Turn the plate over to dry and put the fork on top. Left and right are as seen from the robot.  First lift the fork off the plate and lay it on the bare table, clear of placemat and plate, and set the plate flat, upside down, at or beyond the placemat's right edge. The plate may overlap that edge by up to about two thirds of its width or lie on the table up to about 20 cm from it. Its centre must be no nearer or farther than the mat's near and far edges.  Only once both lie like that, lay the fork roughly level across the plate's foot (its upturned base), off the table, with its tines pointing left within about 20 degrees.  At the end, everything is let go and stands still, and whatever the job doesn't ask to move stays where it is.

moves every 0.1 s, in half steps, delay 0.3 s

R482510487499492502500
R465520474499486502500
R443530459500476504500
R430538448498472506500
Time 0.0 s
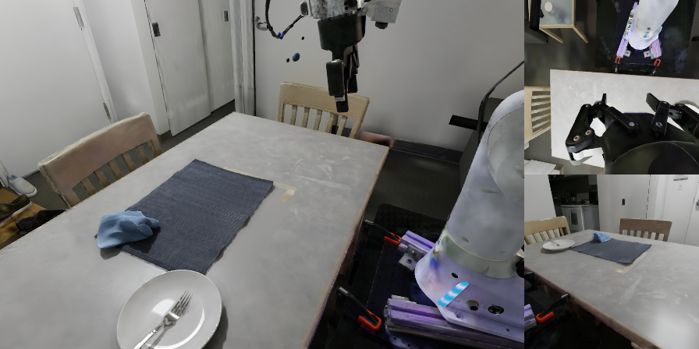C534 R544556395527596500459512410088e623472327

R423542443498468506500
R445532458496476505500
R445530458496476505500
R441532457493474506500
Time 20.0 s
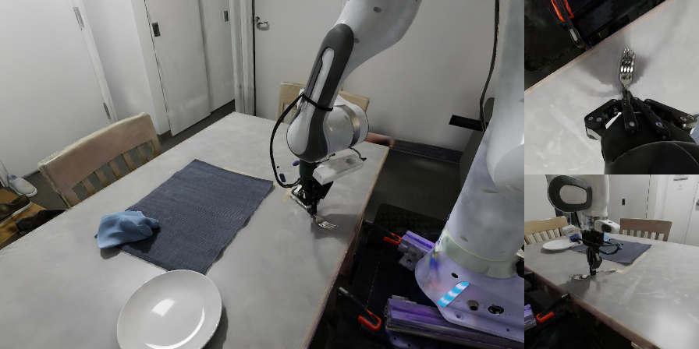C534 R535640406506599490414500448007e567476367

R498450499499500502512
R495426496498500506500
R476406478494498517500
R460396459490494526500
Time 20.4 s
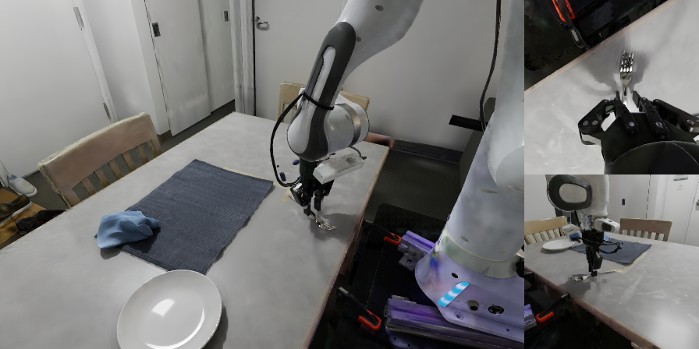C534 R535638406506599490415500448036e568475365

R446416444486492531500
R437440434486490531500
R434466432487490529500
R432486432488490526500
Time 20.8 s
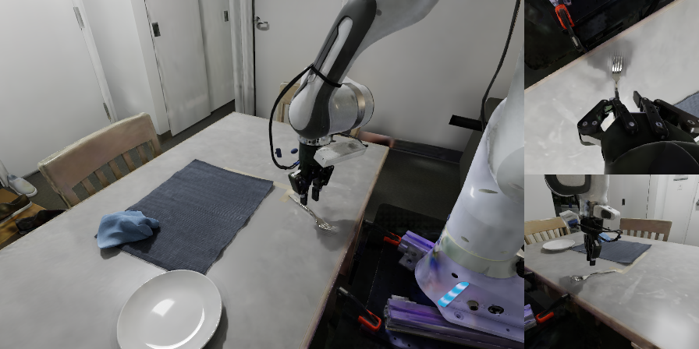C534 R531627403498599485416490447038e578471359

R433496434488490526500
R433500439489490524500
R430502442489492524500
R429502445489492524500
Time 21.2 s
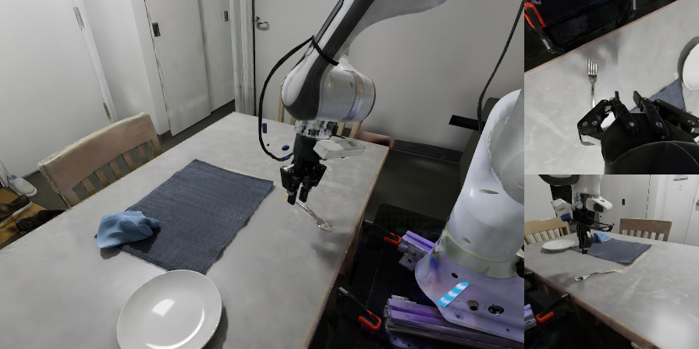C534 R520620392483596477421472445038e584468354

R425504449487492523500
R425508450487492523500
R424512452488492521500
R424516452488494521500
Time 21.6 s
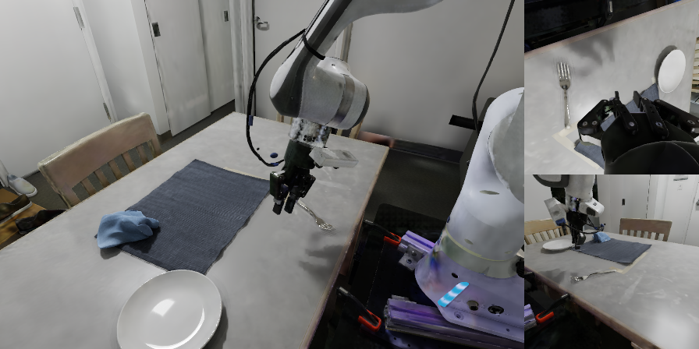C534 R510618381470590469428457445038e582468352

R424520452487494518500
R424522452487494518500
R426524453487494518500
R426532453487494518500
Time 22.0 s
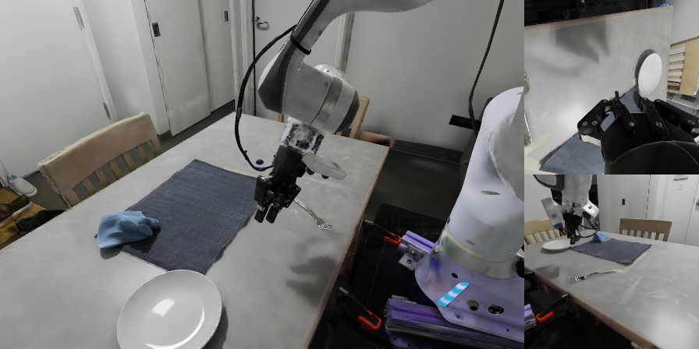C534 R499615370459582460437443447038e579469352

R428540452485494516500
R433546456486494514500
R451548471491496507500
R464560482493496506500
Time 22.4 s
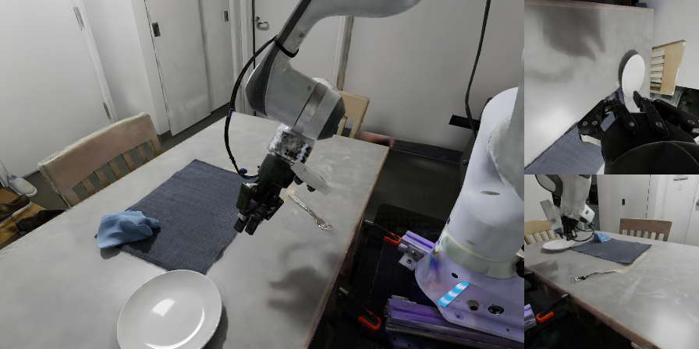C534 R487614360450572451447430451038e573471353

R474566490494498504500
R479568494494498504500
R484568496495498502500
R487564500496500500500
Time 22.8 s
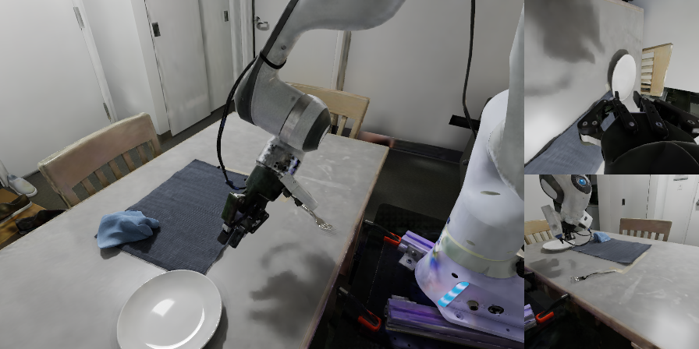C534 R480616354446564445455423455038e566474356

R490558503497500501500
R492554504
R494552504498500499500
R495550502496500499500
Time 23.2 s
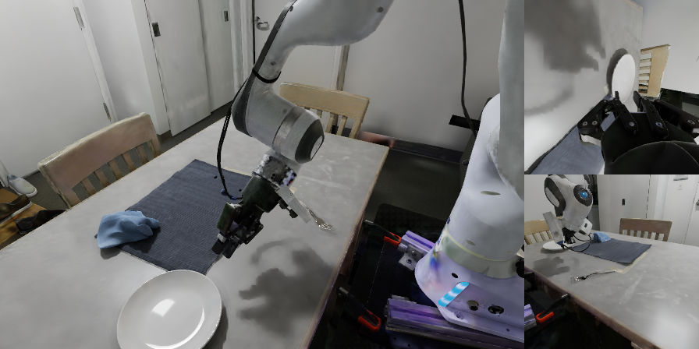C534 R477621351444559442459420457038e559478358

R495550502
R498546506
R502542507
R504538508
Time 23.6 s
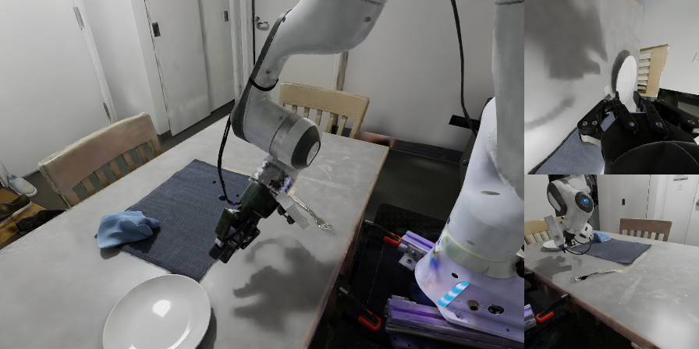C534 R475623350443557441462418458038e556480360

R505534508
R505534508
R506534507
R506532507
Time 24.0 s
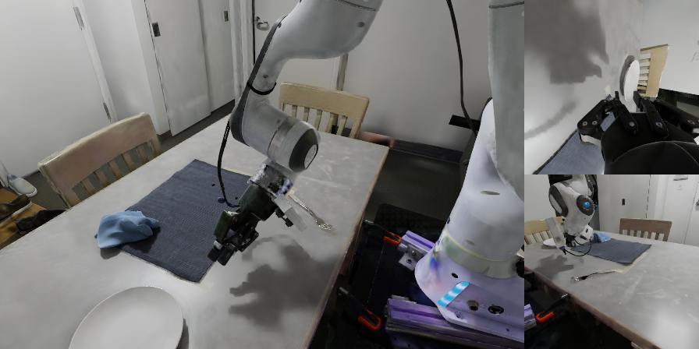C534 R475624350442556440462417459038e554481361

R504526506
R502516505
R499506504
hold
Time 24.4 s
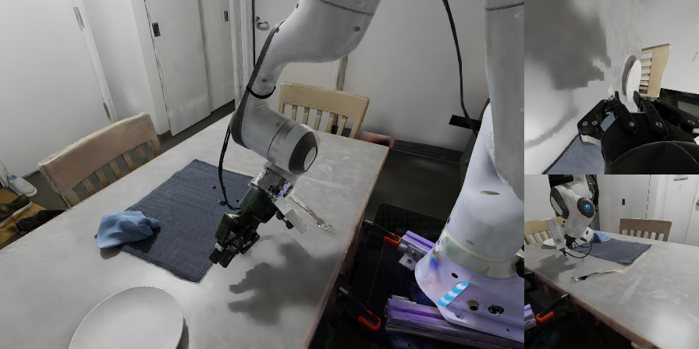C534 R475627351443556440461417460038e553482362

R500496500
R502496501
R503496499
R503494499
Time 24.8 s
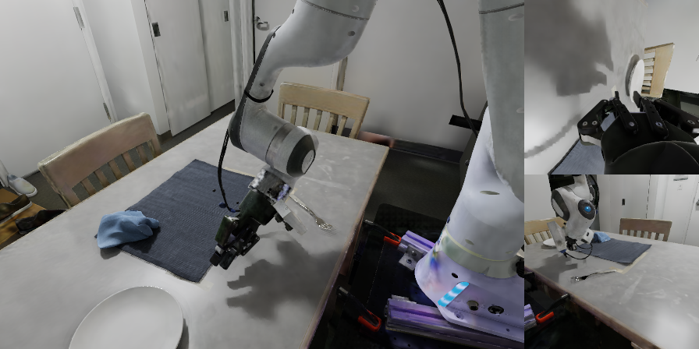C534 R475629351444557441460418459038e551484363

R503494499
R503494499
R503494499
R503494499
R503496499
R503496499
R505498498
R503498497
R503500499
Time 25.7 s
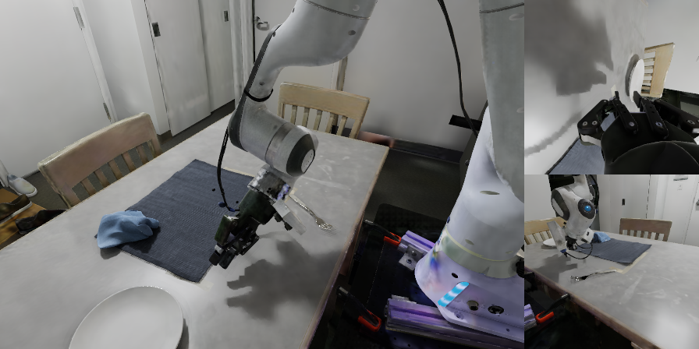C534 R475629351443558441460418458038e552483363

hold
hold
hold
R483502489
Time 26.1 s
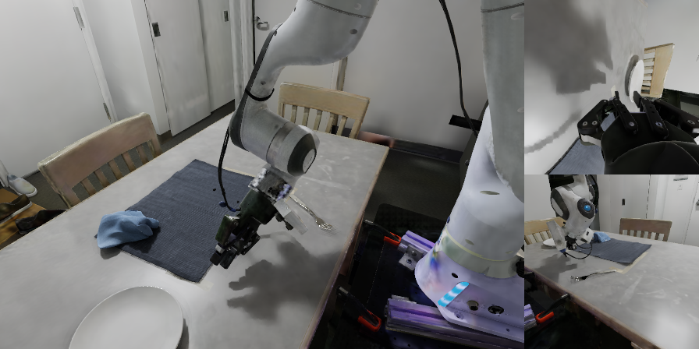C534 R475628351443558441460418458038e552483362

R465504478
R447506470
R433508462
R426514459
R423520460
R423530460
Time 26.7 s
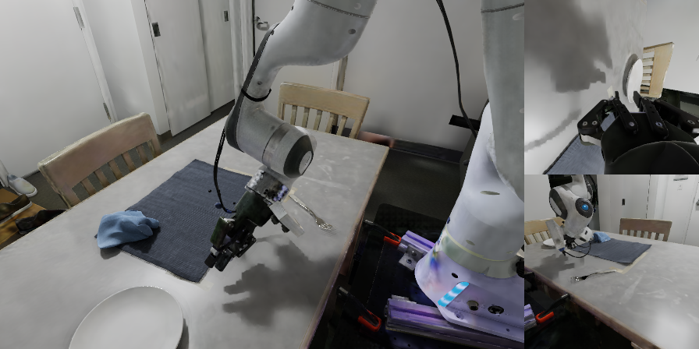C534 R472627348443557441460418458038e551483361

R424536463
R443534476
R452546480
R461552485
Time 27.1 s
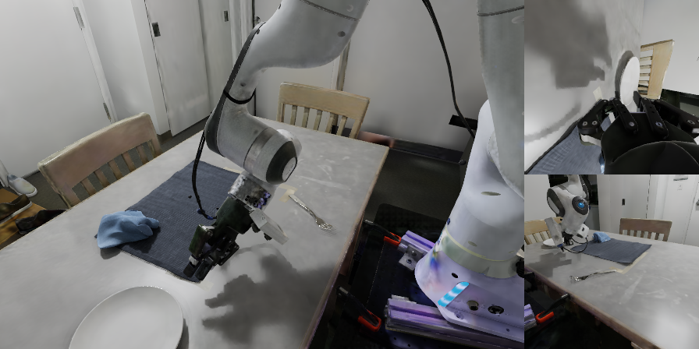C534 R462627342443558441461418458038e548485358

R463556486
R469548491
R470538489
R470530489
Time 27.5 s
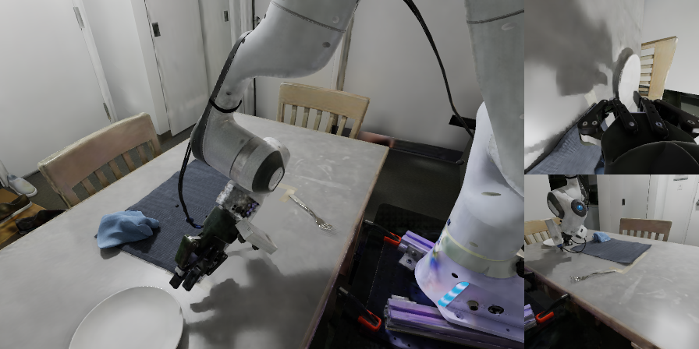C534 R457630338443558441460418458038e544488357

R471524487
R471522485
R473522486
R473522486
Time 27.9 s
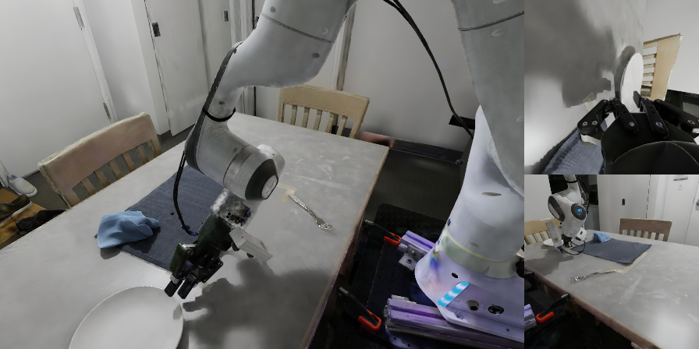C534 R454633336444558441459418459038e541491357

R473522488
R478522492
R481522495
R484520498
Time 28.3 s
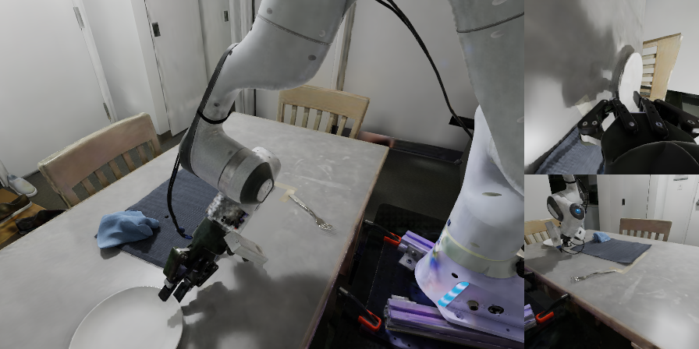C534 R452633333444558441460418459038e540492356

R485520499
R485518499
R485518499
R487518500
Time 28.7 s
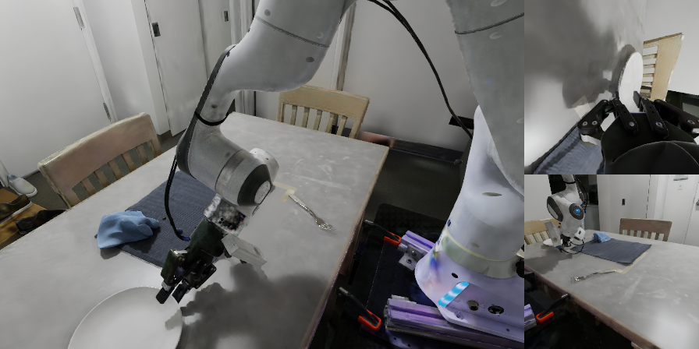C534 R451633333444558441460419458038e539492356

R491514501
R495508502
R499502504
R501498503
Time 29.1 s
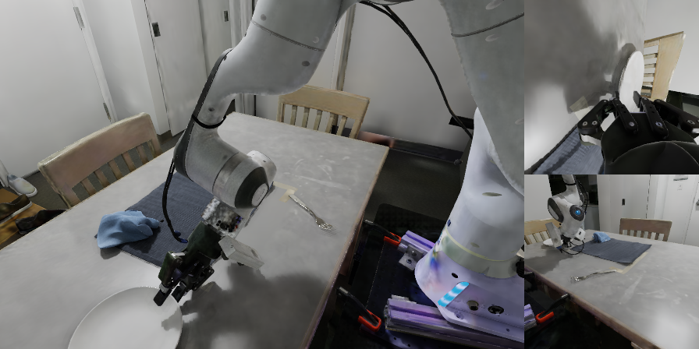C534 R450635332444558441460418459038e538494356

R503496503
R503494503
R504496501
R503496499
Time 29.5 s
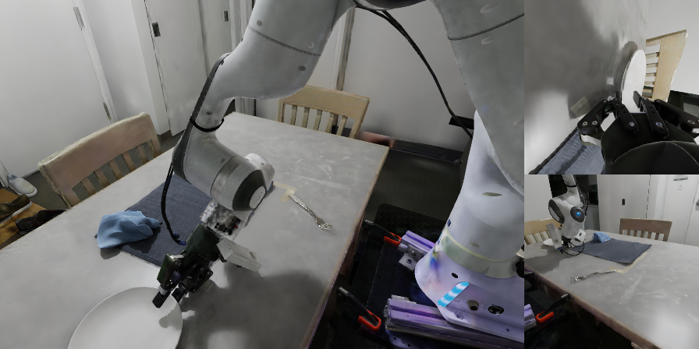C534 R449636332444558441459418459038e537495357

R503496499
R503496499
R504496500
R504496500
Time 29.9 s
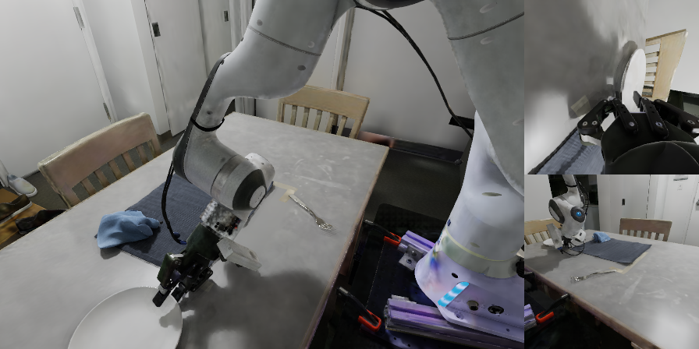C534 R449636333444558441459418459038e537495357

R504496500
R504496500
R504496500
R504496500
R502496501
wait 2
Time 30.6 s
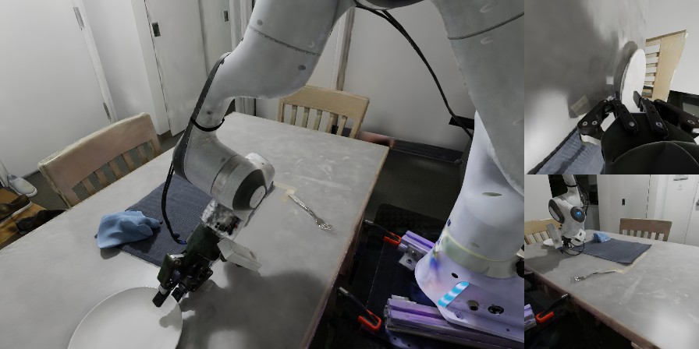C534 R449636333444558441460418459038e537495357

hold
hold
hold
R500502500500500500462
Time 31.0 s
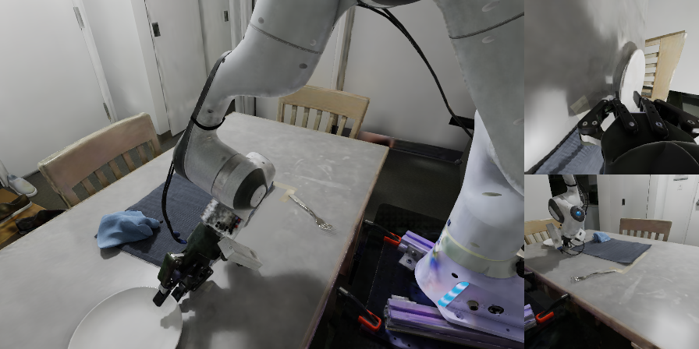C534 R449635333443558441460418458038e538494357

R500502500500500500462
R500502500500500500465
R500500500500500500474
R498500499499500502484
R496500499499500502493
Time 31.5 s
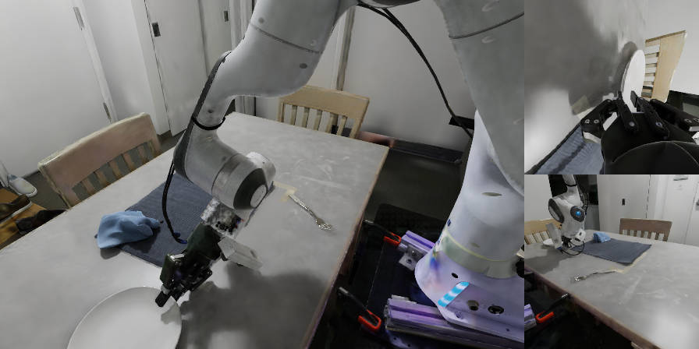C534 R450635333444558441460418458021e538494357

R496500499499500502494
R498500499500500500494
hold
hold
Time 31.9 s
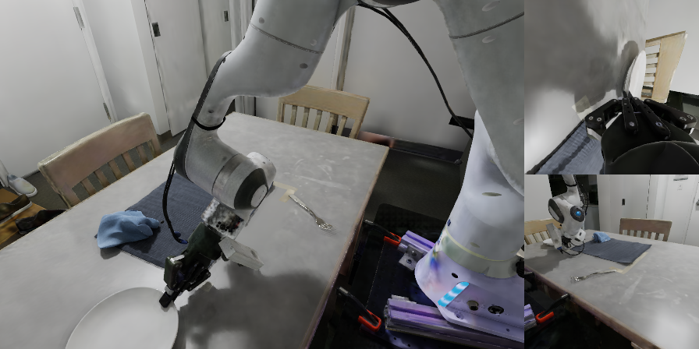C534 R450635333444558441460418458006e538494357

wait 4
R498492499
R498484499
R498468499
R498452499
R509430516511500487494
R520412533522498474494
R536396565532496465494
R545382590537498465495
R552394596533500468495
